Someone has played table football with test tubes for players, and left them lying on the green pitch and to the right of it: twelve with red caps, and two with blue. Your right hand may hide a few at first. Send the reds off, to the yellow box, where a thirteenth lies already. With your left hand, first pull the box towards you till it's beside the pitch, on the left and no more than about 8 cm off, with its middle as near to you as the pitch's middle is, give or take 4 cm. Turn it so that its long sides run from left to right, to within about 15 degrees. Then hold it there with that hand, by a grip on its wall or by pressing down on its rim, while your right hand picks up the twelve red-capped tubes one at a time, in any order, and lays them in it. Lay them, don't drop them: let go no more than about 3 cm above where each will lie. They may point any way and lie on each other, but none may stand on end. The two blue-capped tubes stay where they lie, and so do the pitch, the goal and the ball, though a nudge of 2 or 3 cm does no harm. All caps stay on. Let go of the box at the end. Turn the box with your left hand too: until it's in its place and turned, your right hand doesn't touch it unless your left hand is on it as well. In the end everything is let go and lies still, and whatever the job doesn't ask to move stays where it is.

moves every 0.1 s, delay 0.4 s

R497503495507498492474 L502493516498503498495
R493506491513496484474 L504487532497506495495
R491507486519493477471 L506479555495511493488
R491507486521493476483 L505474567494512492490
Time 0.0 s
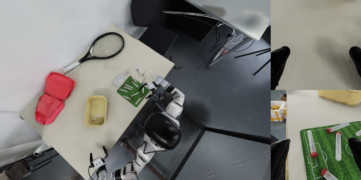C576 R516706288424525440438500578082e581687282 L430712185451547574587525542081e495680166

R493506488520494479490 L508478573492514491486
R495506490517496482500e487479521 L510483574491514490490
R495508490518496481500e478481522 L511490573490514490486
R495510489520495479500 L512496570489513489490
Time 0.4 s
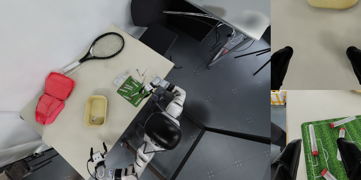C576 R513707285435548442433500574047e581683286 L432707197460554574592522533071e495677164

R497513490517496481500 L512505560488511490488
R501515494514499484500 L511509551488510491492
R503512498508501490500 L509512535489507493493
R501506500504501496500 L504509523491505496500
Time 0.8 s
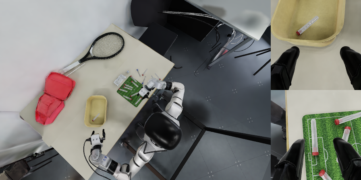C576 R509708281453573451427499569041e575675294 L435699224480564574598517512053e485671169

R500503503 L501507510495502498500
R497500503 L498502504
R497500503 L497498501
R497499503 L497496502
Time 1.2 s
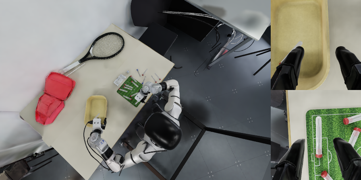C576 R509711278468586460425502566041e566673299 L439700243495573568600509497041e475669181

R498499503 L497496502
R498499502 L497496502
R498499501 L497495502
L498495502
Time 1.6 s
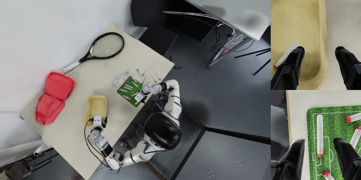C576 R509712278468586461425502566041e566673299 L440702244498576565600506496041e473669184

L498497501
L499499501
hold
hold
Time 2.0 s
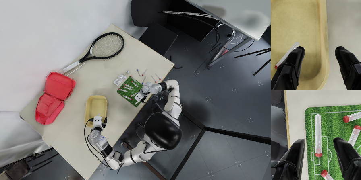C576 R509712279468587462425501566041e566673299 L439702244497576565600507496041e473669184

hold
hold
L503510501494498500490
L506520502488496500490
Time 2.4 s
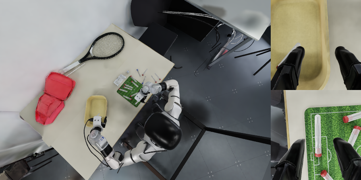C576 R509712279468587462425501566041e566673299 L439701245497575566600508496041e473669184

L507528503487496500494
L506532503489497499500
L503527503494498500500
L500522503496499500500
L499513500498499500487
L500508499498500500487
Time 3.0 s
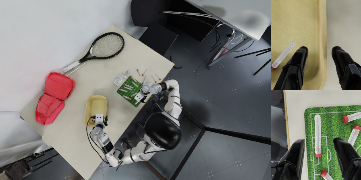C576 R509712279467587462425501567041e566673299 L441707246495581558600508498031e473671187

L500503499499500501475
L500503498499500500481
L501503499499500500494
L503503498
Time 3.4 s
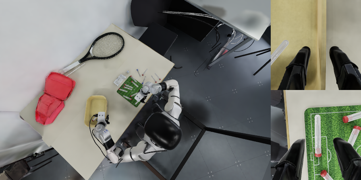C576 R509712279467587462425501566041e566673299 L441713248494584555600507499022e473673190

L502503498
L502503498
L502503498
L502503499
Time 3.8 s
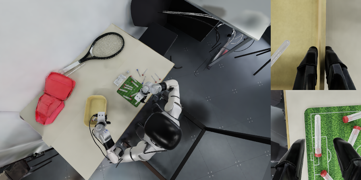C576 R509712279467587462425501566041e566673299 L440713248492583555600509500005e473673190

L502503499
L502503499
L502502499
L501502499
L502502499
L501502499
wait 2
L504500497500502499496
L506500495500503499496
L511500491500506499496
L515499488500508500496
L521499484501512499496
L525499483501514499496
L529499480501517499496
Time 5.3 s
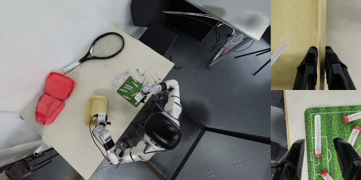C576 R509712279467587462425501566041e566673299 L441713247493584554600509497005e473673189

L533498478501519499496
L533498478502520499496
L530497482502518499496
L521497489502513499496
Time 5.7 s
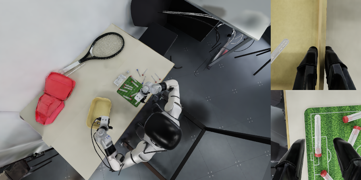C576 R509712279467587462425501566041e566673299 L446713240500584554598510485005e475672181

L518497491502511500496
L516499491502510500496
L515498492502509500496
L509498495501506500496
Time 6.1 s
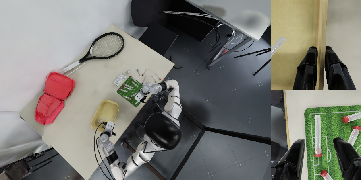C576 R509712279467587462425501566041e566673299 L457713231513584553593509463005e481667172

L508498496501505500496
L508499495501505500496
L508499495501505500496
L507499496501505500496
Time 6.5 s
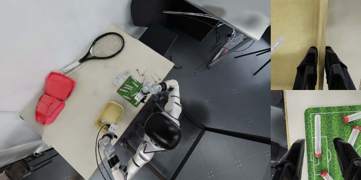C576 R509712279467587462425501566041e566673299 L462713227518584552589509455005e483665169

L505499497500503500496
L505500497500504500496
L506501496500504500496
L505501496500503500496
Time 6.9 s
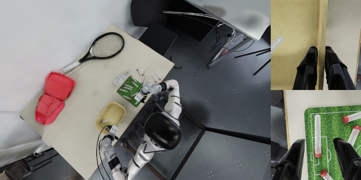C576 R509712279467587462425501566041e566673299 L465713225521583551586509450005e484664167

L503500498
hold
hold
hold
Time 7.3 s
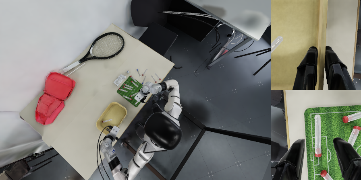C576 R509712279467587462425501566041e566673299 L466713224523583551584509447005e485663167

hold
R498511499502499498489
R496521497504499497489
R496528497504500496494
R498528497504501496500
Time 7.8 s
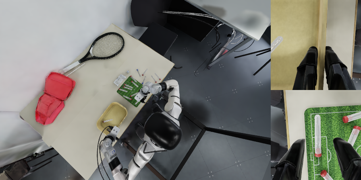C576 R509712279467587462425501566041e566674299 L467713224523583551584509446005e485663166

R499521499503500497500
R500514500502500498500
R501508501502500499491
R500504500501500499491
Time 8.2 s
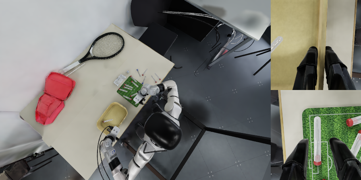C576 R507718277470588464425501566031e563676298 L467713224523583550583509446005e485663166

R501502500500500499474
R501501499500500499478
R501501500500500499491
R502501500500500499491
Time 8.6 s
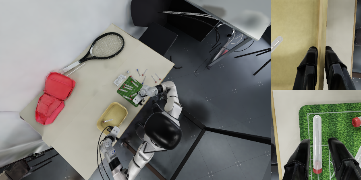C576 R507722277471590466425501566025e562678297 L467713224523583550583509446005e485663166

R502495501500500500491
R502489501
R503480502498500502491
R503474502496500503491
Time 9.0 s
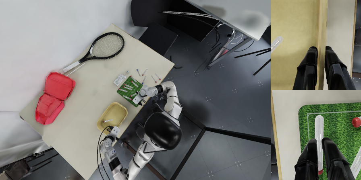C576 R506722277471590467425501566010e561678297 L467713224523583550583509446005e485663166

R503475502495500503491
R501478500495499503491
R501486500497499502491
R501493499
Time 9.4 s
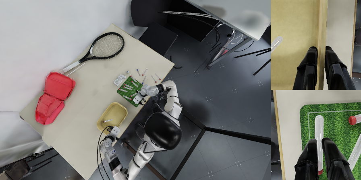C576 R507718278471590467425500566010e562676298 L467713224523583550583509446005e485663166

R501498499
hold
hold
hold
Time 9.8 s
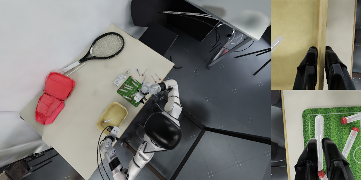C576 R508712279468587463425500566010e564674299 L467713224523583550583509446005e485663166

R488487494492502499491
R476475488484504498491
R457468480476509492491
R448470475472511486491
R442481470476513484491
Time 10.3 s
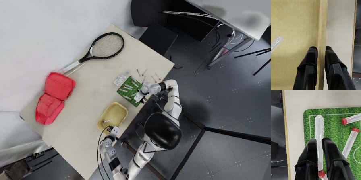C576 R507711278468587462425501566010e562673299 L467713224523583550583509446005e485663166

R441492471483514485491
R440503469499516494491
R438508470512518503491
R448522475524517507491
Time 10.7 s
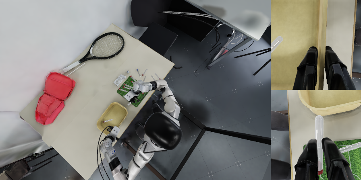C576 R490699270468575442430523568010e544673297 L467713224523583550583509446005e485663166

R455531481531515507491
R469541493529511501491
R480546498523507496491
R489539505516504495491
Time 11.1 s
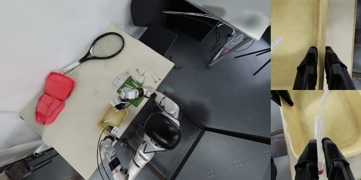C576 R469700256463575445443528577010e523673285 L467713224523583550583509446005e485663166

R494530502511501495491
R495516503507500498514
R497508501505499500514
R497501500504498502511
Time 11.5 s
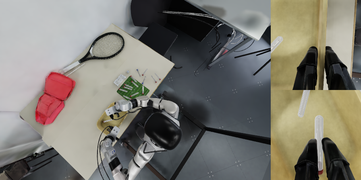C576 R459714252459587472453507588010e516675271 L467713224523583550583509446005e485663166

R497499499503498502500
R498498498503498501500
R498498498503498501500
R498498498503498501500
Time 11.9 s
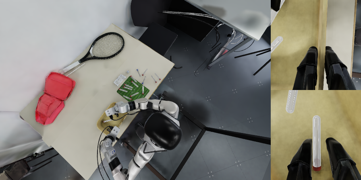C576 R458721253463590477456504590021e515675267 L467713224523583550583509446005e485663166

R497497498503498502500
R498497498502498501500
R499498499
hold
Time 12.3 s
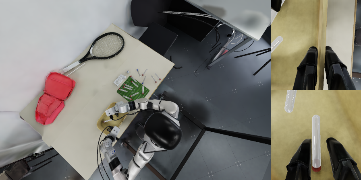C576 R458721253463590478456504589023e515675267 L467713224523583550583509446005e485663166

hold
hold
hold
R502483503500499500500
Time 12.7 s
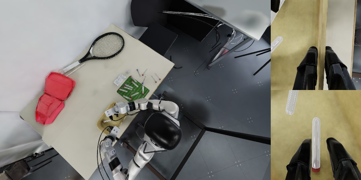C576 R458720253462590479454501589023e514674266 L467713224523583550583509446005e485663166

R505467506500498501500
R516454519499489501500
R526452528498480500500
R539467537498476500509
R547484537497475499509
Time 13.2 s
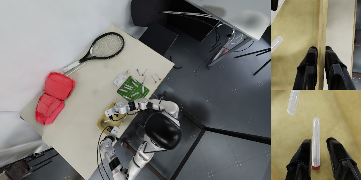C576 R458717253462590479453500588023e515673269 L467713224523583550583509446005e485663166

R552497538496486500510
R551500537496496501506
R549505533496508503506
R544506533497516504500
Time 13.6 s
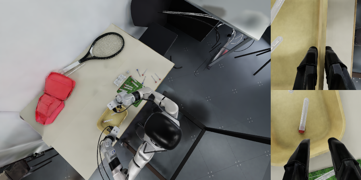C576 R467703268465590473438499578029e522667285 L467713224523583550583509446005e485663166

R538510530498520505500
R532512530499522505500
R522510523500517505500
R514507520501512504500
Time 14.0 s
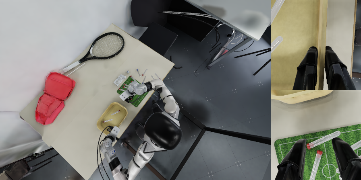C576 R487707282467589470437503577038e541670298 L467713224523583550583509446005e485663166

R505501513501507503500
R501498509501504502500
R499496506
R500498505
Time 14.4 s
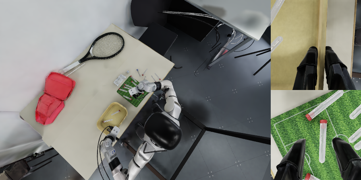C576 R500713290459588476454503589039e557676299 L467713224523583550583509446005e485663166

R500498505
R501498505
R501499504
R501500502
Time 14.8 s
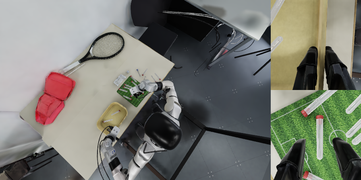C576 R500714291457588478457501590039e559677298 L467713224523583550583509446005e485663166

hold
hold
hold
hold
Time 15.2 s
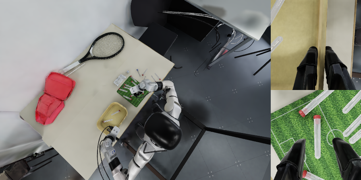C576 R500713292456587479458500591039e559677298 L467713224523583550583509446005e485663166

R498509499500499498491
R495517497501499497491
R493523496502498496494
R493523497503499497500
R495517499502499498500
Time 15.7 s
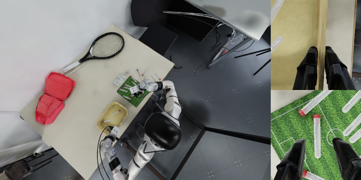C576 R500713293456588479459501591037e559677298 L467713224523583550583509446005e485663166

R496511499
R497506499501499500491
R497503498501499500491
R498501498501499500474
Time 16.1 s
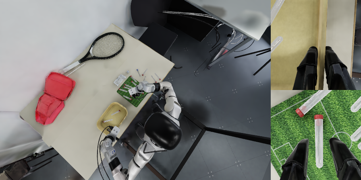C576 R499720291460589479458502591030e557679297 L467713224523583550583509446005e485663166

R499500499501499500478
R499499499501499501491
R498499499501499501491
R499493499500499501491
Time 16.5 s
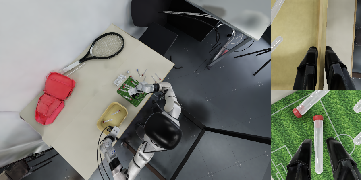C576 R498723291461590480458502591016e556680296 L467713224523583550583509446005e485663166

R501488500
R503480501499499502491
R504474501498500503491
R503475500497500504491
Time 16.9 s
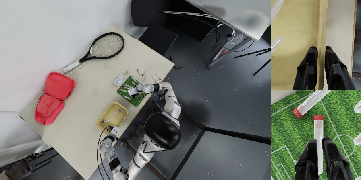C576 R498722291461590480458502591010e556680297 L467713224523583550583509446005e485663166

R502478499497500504491
R501486500498500503491
R501493499
R501498499
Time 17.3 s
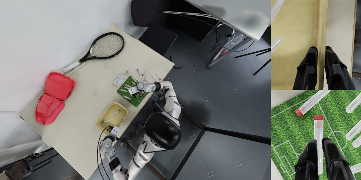C576 R499716292459589480458501591010e557678298 L467713224523583550583509446005e485663166

hold
hold
hold
hold
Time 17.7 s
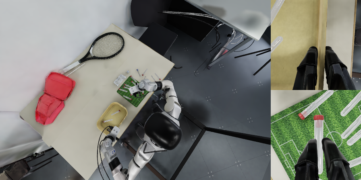C576 R499712292456587479458500591010e558676299 L467713224523583550583509446005e485663166

hold
hold
R489488492500497499491
R477476485500494499491
R462470473500489498491
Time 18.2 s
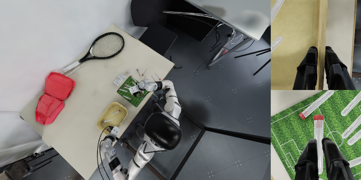C576 R499712292456587479458501591010e557675299 L467713224523583550583509446005e485663166

R455474465500487496491
R449483459501489495491
R448494457501493494491
R448503456502501495491
R448507458504508496491
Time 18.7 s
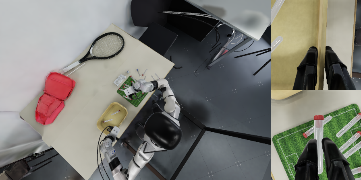C576 R491703288456586476451499587010e548671300 L467713224523583550583509446005e485663166

R457521461504513497491
R465532471504516497491
R476542484503513499491
R483547492503508500491
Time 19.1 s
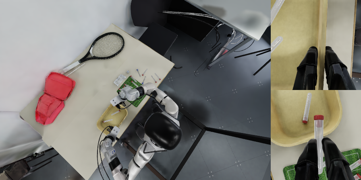C576 R468697267463588469440503580010e523665288 L467713224523583550583509446005e485663166

R489539500504504501491
R493528498504501501491
R495515501504500502514
R497508500503499502514
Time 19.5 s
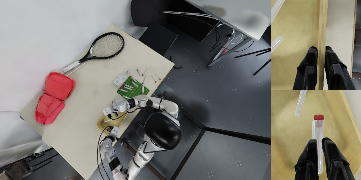C576 R458707254464590474451505587010e513667271 L467713224523583550583509446005e485663166

R497502499503498502511
R498500499503498501500
R498499499503498501500
R498498498503497501500
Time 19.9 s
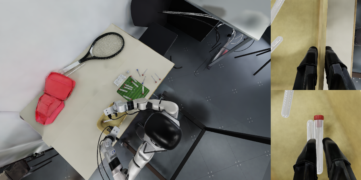C576 R456719254463590478456504590017e513671266 L467713224523583550583509446005e485663166

R498498498503498501500
R498498498503498501500
R498499498502498501500
hold
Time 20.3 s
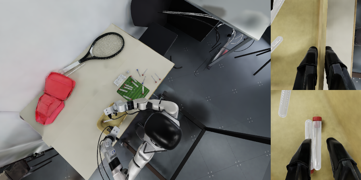C576 R456720255463590478456504590023e513671266 L467713224523583550583509446005e485663166

hold
hold
hold
R502480504500503502500
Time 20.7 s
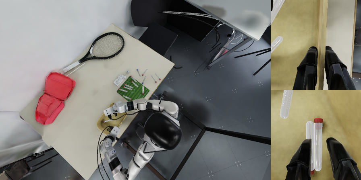C576 R455720254462590479455502589023e513671266 L467713224523583550583509446005e485663166

R503461509499506505500
R510450528501510510505
R518451545503513513505
R525466559503519514509
R531482558499521513507
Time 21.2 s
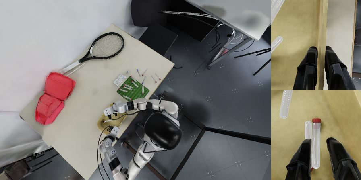C576 R455716255460590481456500590023e514671268 L467713224523583550583509446005e485663166

R530498549492526511508
R523500555491534512505
R518510549490535511505
R516518547491535510500
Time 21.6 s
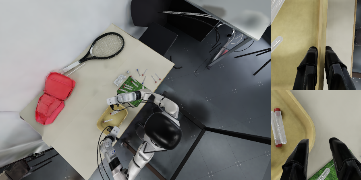C576 R460703274446584497474486596030e520671282 L467713224523583550583509446005e485663166

R509520532494525508500
R504517524497517506500e520509504
R501509514499508504500e514501507
R501505504498503502500
